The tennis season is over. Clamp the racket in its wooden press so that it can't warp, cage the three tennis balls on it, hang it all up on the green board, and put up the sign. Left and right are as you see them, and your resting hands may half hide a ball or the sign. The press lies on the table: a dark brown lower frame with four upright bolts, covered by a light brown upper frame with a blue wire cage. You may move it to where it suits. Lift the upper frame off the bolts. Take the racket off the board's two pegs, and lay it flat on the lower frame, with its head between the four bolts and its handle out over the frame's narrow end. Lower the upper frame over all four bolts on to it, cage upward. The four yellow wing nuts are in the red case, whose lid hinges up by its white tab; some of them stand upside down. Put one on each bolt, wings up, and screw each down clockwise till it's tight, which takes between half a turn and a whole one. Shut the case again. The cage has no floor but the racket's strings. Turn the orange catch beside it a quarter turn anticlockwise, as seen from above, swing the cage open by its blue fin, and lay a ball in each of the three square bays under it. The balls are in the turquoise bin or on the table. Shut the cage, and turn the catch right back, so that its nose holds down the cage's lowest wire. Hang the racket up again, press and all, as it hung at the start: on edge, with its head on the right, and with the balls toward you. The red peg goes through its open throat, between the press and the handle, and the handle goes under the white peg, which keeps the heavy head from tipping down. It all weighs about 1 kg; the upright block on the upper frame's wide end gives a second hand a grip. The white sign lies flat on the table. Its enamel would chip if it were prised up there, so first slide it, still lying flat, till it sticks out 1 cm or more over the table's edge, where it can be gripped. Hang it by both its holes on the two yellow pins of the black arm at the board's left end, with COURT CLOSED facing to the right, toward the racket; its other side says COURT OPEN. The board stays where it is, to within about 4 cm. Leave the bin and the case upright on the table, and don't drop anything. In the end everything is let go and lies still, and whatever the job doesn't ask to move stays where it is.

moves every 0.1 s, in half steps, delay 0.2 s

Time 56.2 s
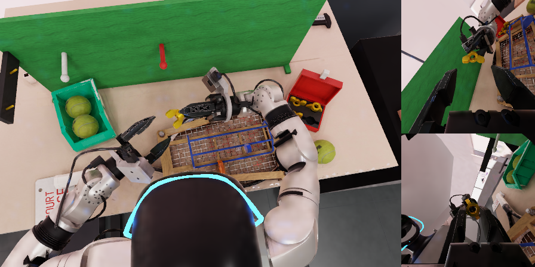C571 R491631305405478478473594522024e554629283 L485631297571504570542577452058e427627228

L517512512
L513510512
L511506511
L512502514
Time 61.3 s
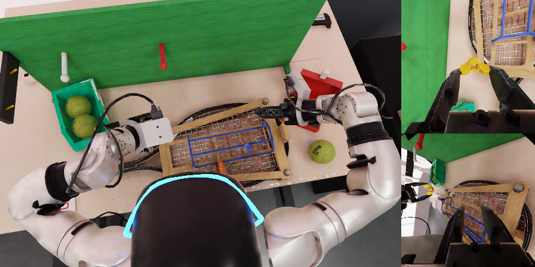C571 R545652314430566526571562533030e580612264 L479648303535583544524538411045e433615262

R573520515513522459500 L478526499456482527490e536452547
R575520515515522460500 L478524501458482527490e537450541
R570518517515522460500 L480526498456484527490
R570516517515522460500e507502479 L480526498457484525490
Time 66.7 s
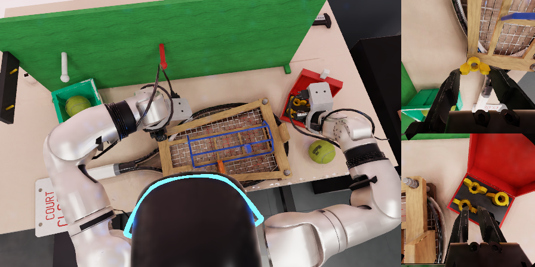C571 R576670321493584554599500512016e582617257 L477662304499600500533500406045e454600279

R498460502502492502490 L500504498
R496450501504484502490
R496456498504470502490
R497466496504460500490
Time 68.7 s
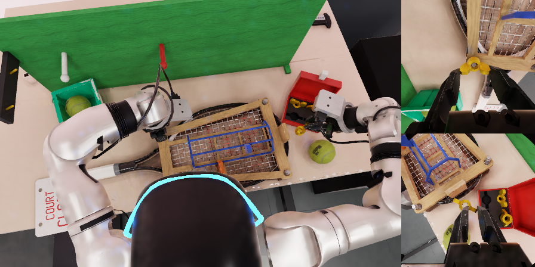C571 R573658307447583514530502595016e583611257 L477663304499600500533500406045e454599279

R494490469500452498490
R494490471500452498490
R490492467500452496490
R488492464500454500490
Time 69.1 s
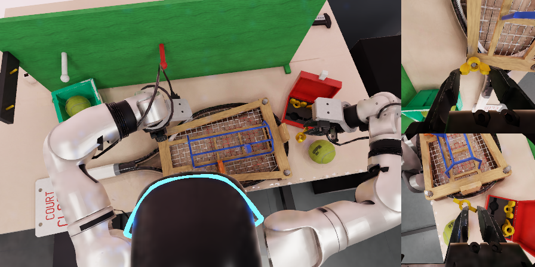C571 R571657303446584499501502600016e582612260 L477663304499600500533500406045e454599279

R486502454496454501490
R481500457498454502490
R484508452496456500490
R481504457498456502490
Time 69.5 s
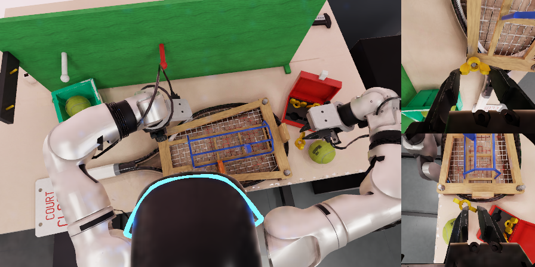C571 R568656296450584482469502595016e580607263 L477663304499600500533500406045e454599279

R487498474500470502490
R491496479500472502490
R493500477500472500490
R493498479500474500490
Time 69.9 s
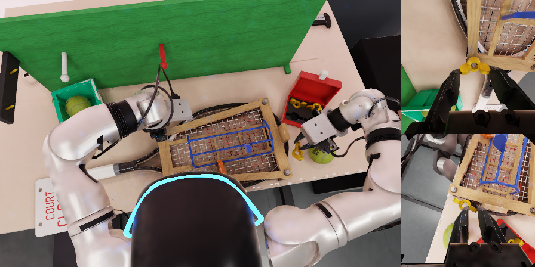C571 R565656292454584471449502586016e580605264 L477663304499600500533500406045e454599279

R495500479500474500490
R496496483502470500490
R498498484500470500490
R498498482500464500490
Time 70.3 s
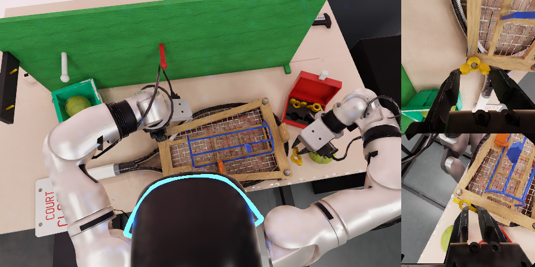C571 R563656289459584466437500577016e579604265 L477663304499600500533500406045e454599279

R499498480500462500490
R502500484498472500490
R503502490498488500490
hold
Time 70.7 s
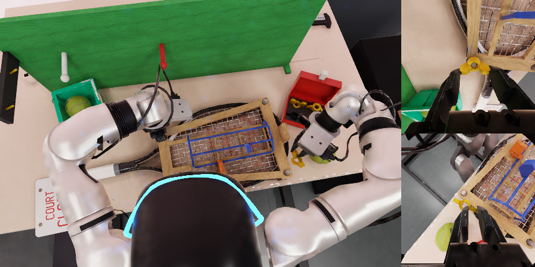C571 R563655286468584457421501561016e577602268 L477663304499600500533500406045e454599279

hold
R502496502
R501496504
R500496504
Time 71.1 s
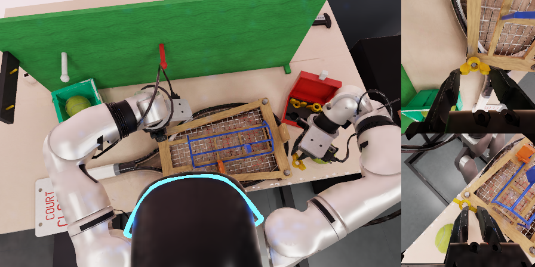C571 R563656286468584456421501561016e577602269 L477663304499600500533500406045e454599279

R500498502
hold
hold
hold
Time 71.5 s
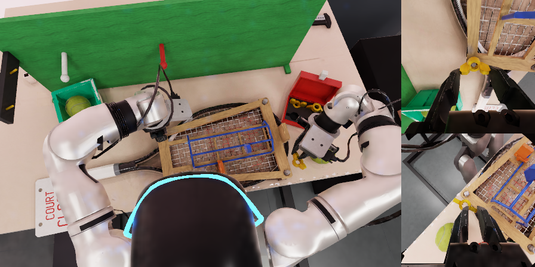C571 R563655286467584458421500562016e578600266 L477663304499600500533500406045e454599279

R489500491505502493490
R476500479510504483490
R474508466511502473490
R470514468511500473490
R480512479508498481490
R487514490506498487490
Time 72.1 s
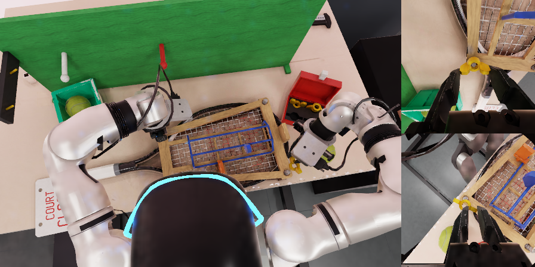C571 R559655282474590464424504565016e579597261 L477663304499600500533500406045e454599279

R491518495505498491490
R494512497505498493490
R498512498503498494490
R500512500
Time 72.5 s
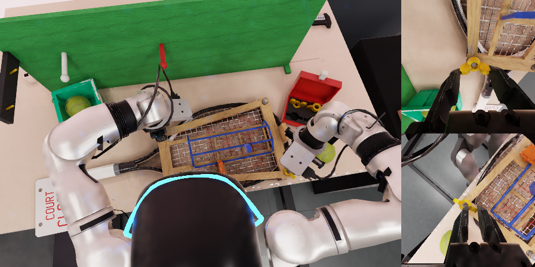C571 R557657280479592467424506565016e580596258 L477663304499600500533500406045e454599279

R502512502
R502510502
R504508502
R506504501
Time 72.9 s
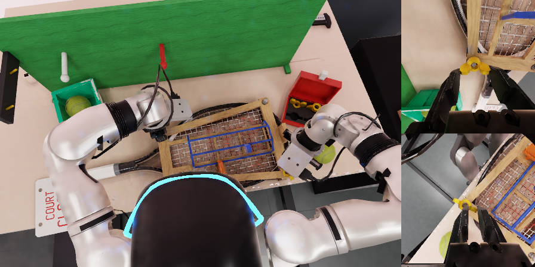C571 R557659281480592467425506566016e580596258 L477663304499600500533500406045e454599279

R508504499
R508504499
R508504499499496512490
R508504499495496526490
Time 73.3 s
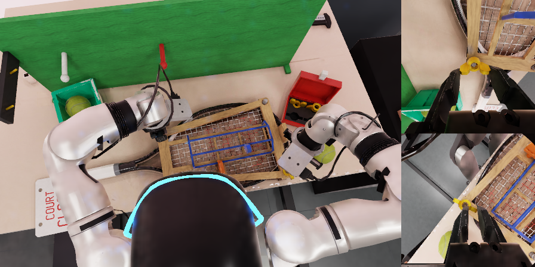C571 R557659281480592468425506565016e580597259 L477663304499600500533500406045e454599279

R508504501494498535490
R508502503493500537490
R504502502497500524490
R502500502499498510490
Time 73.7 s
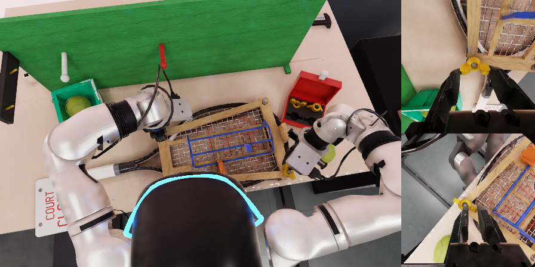C571 R558660281462585464424493564016e580599261 L477663304499600500533500406045e454599279

hold
hold
hold
hold
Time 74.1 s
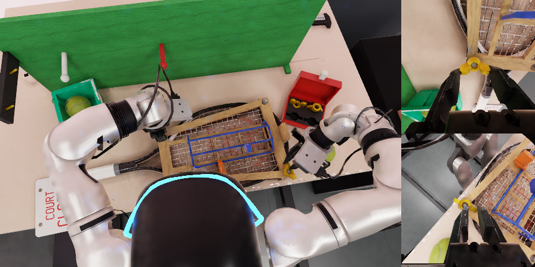C571 R559660281460584463424492564016e579600263 L477663304499600500533500406045e454599279

R502502500500516500490 L500502500
R504504502500532502490 L500504500
R506506503500544500490 L500504500500544500490
R505506505500546500490 L502504500500590500490
R504504502498546500490 L502506500500624502490
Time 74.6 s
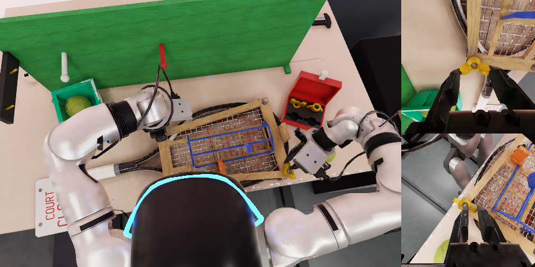C571 R559660281454584470434490574016e580599260 L477663304500600500529500404045e453598278

R506504503498546500490 L502508498500632504490
R506504503498546500490 L502506498502634502490
R506504503498546500490 L502504498502634502490
R504504502498532500490 L504504499502634502490e482518496
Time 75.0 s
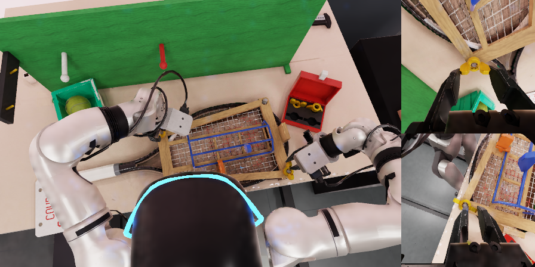C571 R560660281447584485459491591016e582597253 L477663305500600500449500414045e450596276

R502504500498516500490 L504504499500634502490e490524501
R500504500500504500514 L502504498500632500490
R500504500500502500511 L504504497500632500490
R500504498500502500508 L505504495500630500490
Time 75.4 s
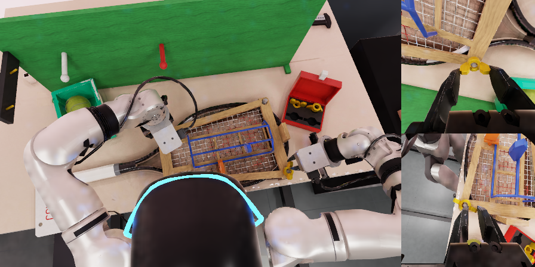C571 R561660282446584490468491594017e582596251 L477663305499600500406499467045e449598276

R500502496 L503502494498628500490
L501502494496628500490
L501502494496628501490e511540511
R506484499 L499502494498622502490
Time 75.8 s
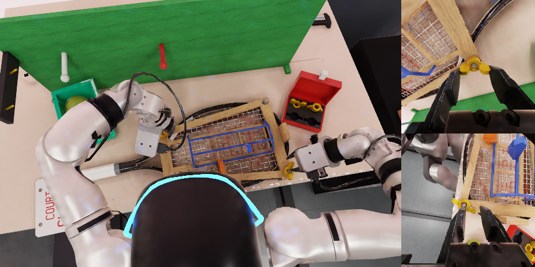C571 R560660282446584491469491595025e582596250 L478664305500600501410500544045e452600278

R510470499 L496500500503610504490
R507464505 L502502496501590504490
R499474506506488497511 L500502496500552504527
R498484502509478491511 L502504498498522500527
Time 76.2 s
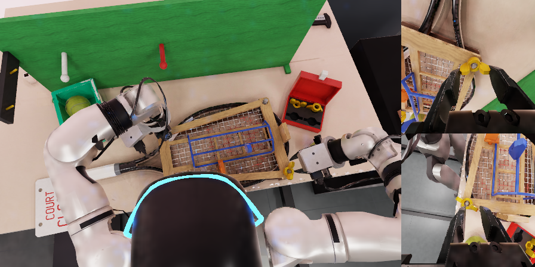C571 R562657281447584490469492595025e582596249 L478664305500600500455500589045e452602278

R498494498514466486513 L502502498498506500523
R499500496514460482508 L498504498500502502505e508480499
R497502496516458482509 Le510476499
R496500498516460482506 L500504496
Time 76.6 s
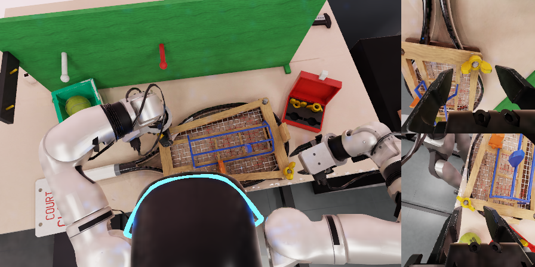C571 R562656281454588487454490588042e582595248 L478663305500600501464499593071e453599278

R496500498518460482507 L499508494
R496500498518460482505
R496500498516458482507
R498500498516458482505 Le514476498
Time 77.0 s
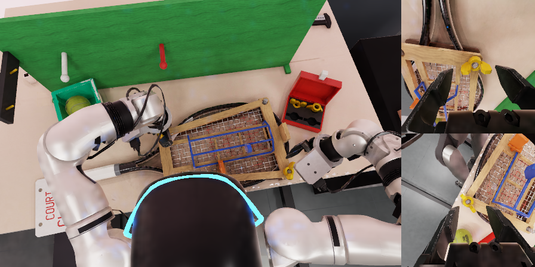C571 R562656280469594486432488572052e582595247 L478664304500600499464500593071e454596278

R498500500516460482508 L500498502500456500500e514488502
R498502500518460482506 L500500502500410498500
R498502500516460482505 L499502496496378498500
R498502500516458482500 L507494495497372496500
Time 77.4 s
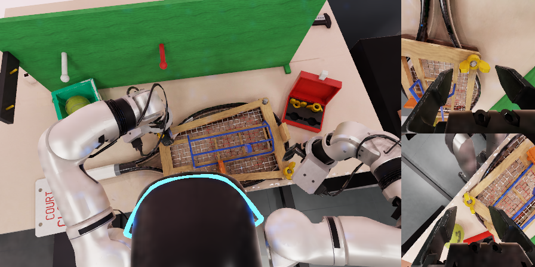C571 R561657279480597488418490556061e582595247 L478665306499600502444498583071e455595278

R496500500516458482500 L509492495497370496500
R496500500518458482500 L507496495495368493500
R498500500518460482500 L500496498496366498500
R498500500516460482500 L500500496496366498500
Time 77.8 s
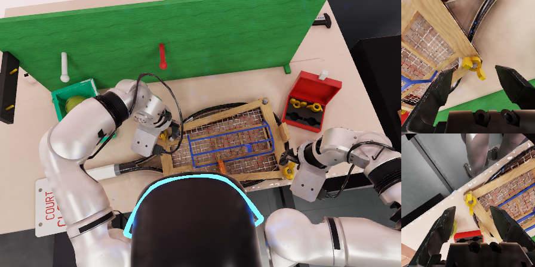C571 R561657278492599494406495535062e582594246 L478664306500600501402499521071e453597278

R500500502512472487500 L498500498496366500500e479506491
R500500504507486493500 L496500498496366500500e483510494
R501498504504496499500 L500498500498368498500
R500498504 L502494500500370500500
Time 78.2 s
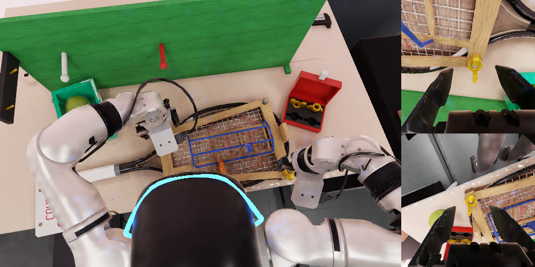C571 R561658278500600499402500518062e582594245 L477664305500600500422500437071e451596277

R500498504 L496498498498368500500
R500498504 L496498498498368500500
L495500495498368500500
L495498495498368500500e514546514
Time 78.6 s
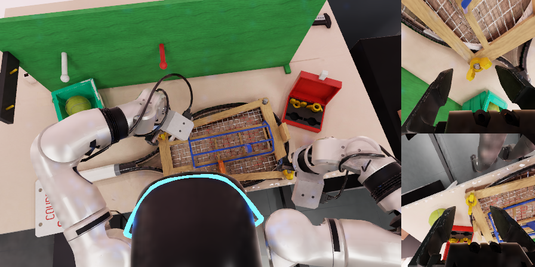C571 R561657278500600500402500518063e582594245 L477664306500600501489501401071e452600278

L495494495498412500500e507536509
L496490498498458500500
L500488504502490500500
L502494502
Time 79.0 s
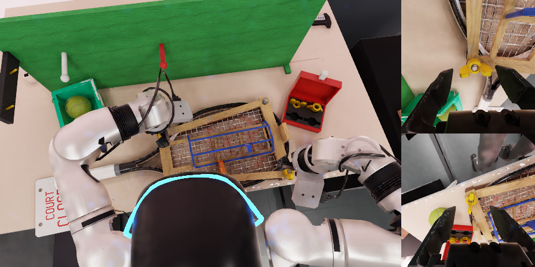C571 R561657278500600501402500517063e582594245 L477665305499600500535500406071e454604279

L504496502
L504496500
L502496500
hold
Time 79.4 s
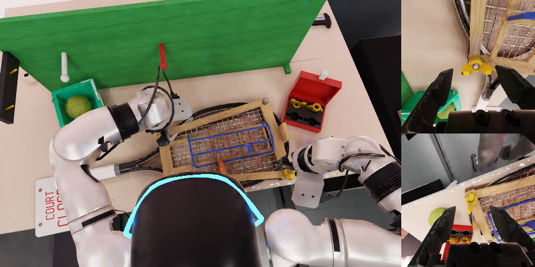C571 R561657278500600501402500517063e582594245 L477664305499600500536500407071e454604279

hold
hold
hold
hold
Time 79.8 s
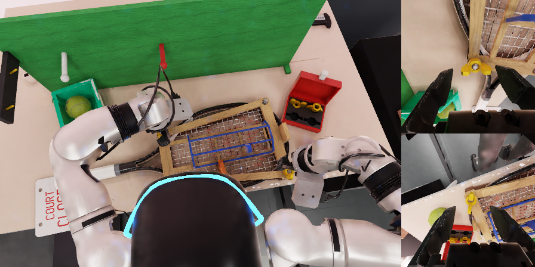C571 R560657279500600501402500517063e582594245 L477664305500600500536500407071e454604279

R500512498498506500500 L500500498498498500500
R500524498498510498500 L502500496498496502500
R502532496498516498500 L500500496498496502466
R505534495498518500500 L502500498498498500466
R505526495500514500500 L500500500500500500479
R502518496500510500500 L500502500500500500492
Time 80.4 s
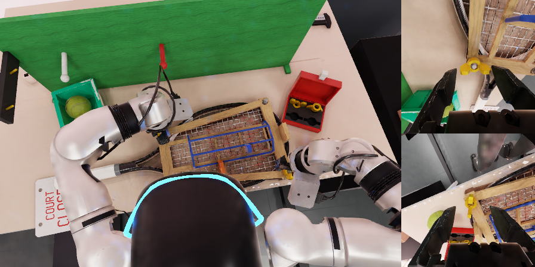C571 R560661278500600500403500524063e582594246 L477664304499600499537500407045e454604279

R502510496 L500502500500500500492
R502506496 L502500500500500500492e502492500
R502504496498502500460 L502502500500544500490e497476496
R503504494498502500460 L500504498500590500490
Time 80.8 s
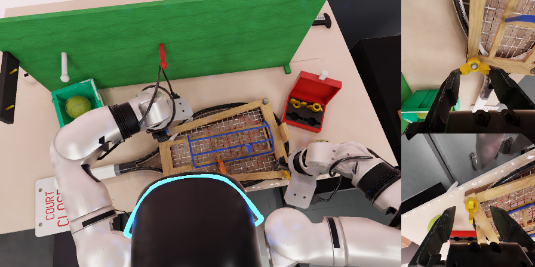C571 R561663278500600501404500527056e582594246 L477664304499600499536499407045e453602279

R503504494496502500460 L500504498500624500490
R503504494496502498470 L500504496500632500490
R499502496498502500476 L500504496500634502490
R499502496498500500477 L500504496500634502490
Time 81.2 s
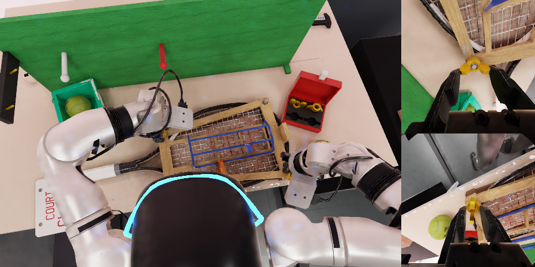C571 R561663278501600501404501527024e582594246 L477664305500600500480500402045e451599277

R500502498498502500477 L500502496500590502490
R500502496 L500502496498544502490e490510497
R499502496 L500502496498512500490e494510499
R499502496
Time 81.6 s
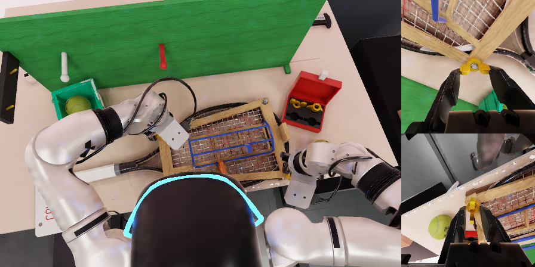C571 R561663278501600501404501527024e582594246 L477664305499600500431500428045e449598276

R498502498498544502490
R498504498498584502490
R500504500500616504490
R500504500500624504490
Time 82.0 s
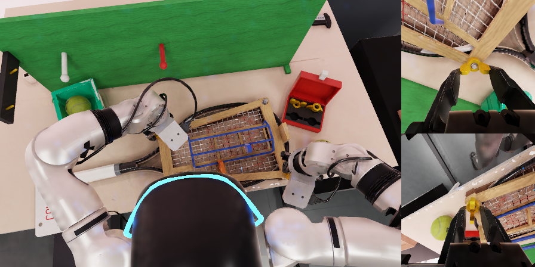C571 R561664278502600500411502545024e582594246 L477664305499600500430500429045e448598276

R498504500500626504490
R500504500500626502490
R500504500500614502490
R502504500502604502490
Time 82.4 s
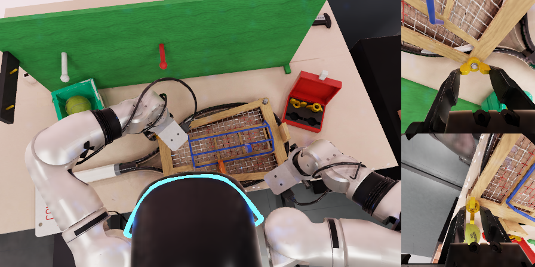C571 R561664278501600499465501594024e582594246 L477664305500600500430500429045e448598276

R502502500500594502490
R502502502502592502490
R502502500500592502490
R500502500500592502490
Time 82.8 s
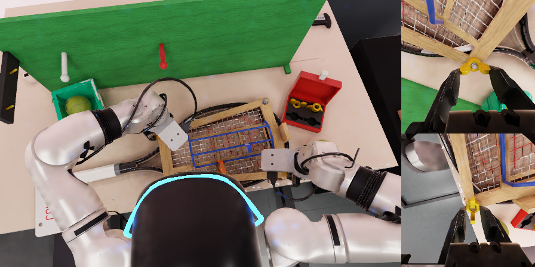C571 R561664278500600499531501595024e582595251 L477664305500600500430500429045e448598276

R500502500500592502490
R500502500500592502490
R498502500498560502540
R498502502498530502540
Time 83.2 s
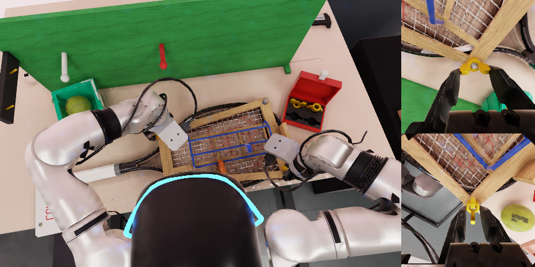C571 R561664278499600500571501571024e581595254 L477664305500600500430500429045e448598276

R496500498498508502540
R498500498500504502521
R498500500500502502507
hold
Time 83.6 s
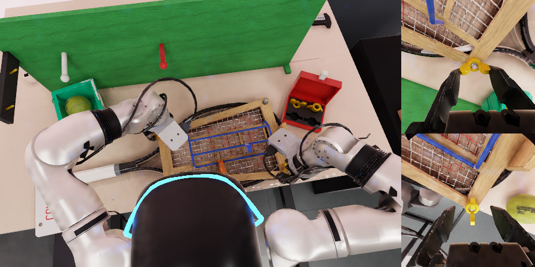C571 R561665278500600500579500562070e581595255 L477664305500600500430500429045e448598276

hold
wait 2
R498492500
R500486500
R500486502500454498500
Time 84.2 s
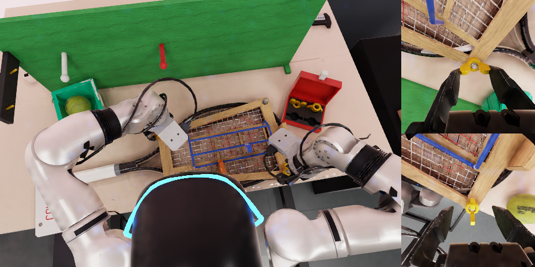C571 R560664278499600499579501561071e581595254 L477664305500600500430500429045e448598276

R500492502502408498500
R509496509507376493500
R508494513509368493500
R502494514509364495500
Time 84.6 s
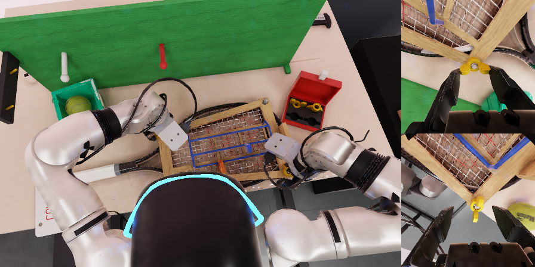C571 R560664276497600496542505591071e581595251 L477664305500600500430500429045e448598276

R502494512509362495500
R499496506507362495500
R501496504505362495500
R502498502503364494500
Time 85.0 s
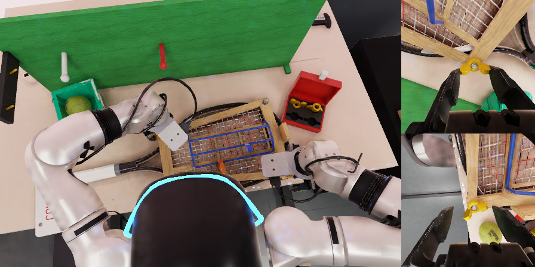C571 R560663277498600498465501594071e581593246 L477664305500600500430500429045e448598276

R504496502502364496500
R506498499502366496500
R504498497502366496500
R506500497500368496500
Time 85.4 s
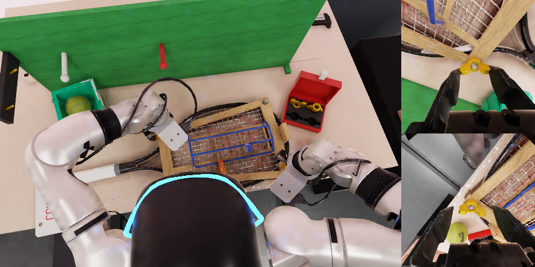C571 R560663278499600500413499549071e581593246 L477664305500600500430500429045e448598276

R510500497501368494500
R514498500501370492500
R516498500503370492500
R516504502503416492500
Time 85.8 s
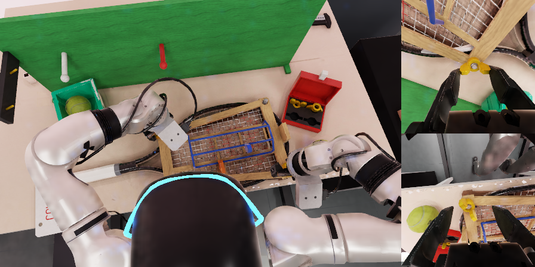C571 R559663278497600500404497472071e581594250 L477664305500600500430500429045e448598276

R516510504503460492500
R507512505502490496500
R503508504502496498460
R504504502502498498460
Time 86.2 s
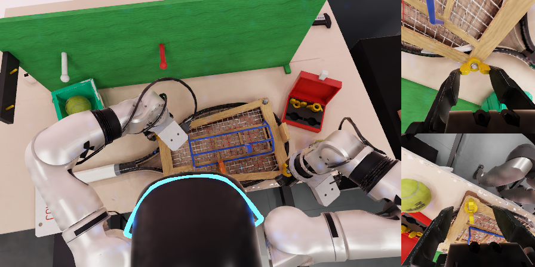C571 R560664278500600500420499440064e581595252 L477664305500600500430500429045e448598276

R502502502502498498460
R502500502502498498461
R502500500500498500474
R502500500500500500477
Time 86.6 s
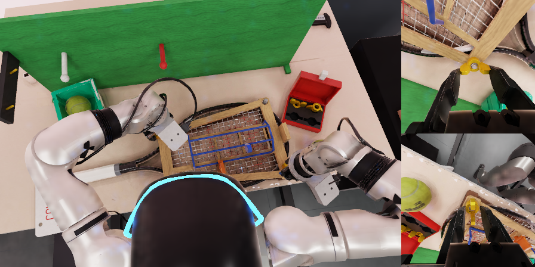C571 R561665278500600501421501439024e581595252 L477664305500600500430500429045e448598276

R502500500500500500477
R500500500500500500477
R500500500500538500490
R500502500500578500490
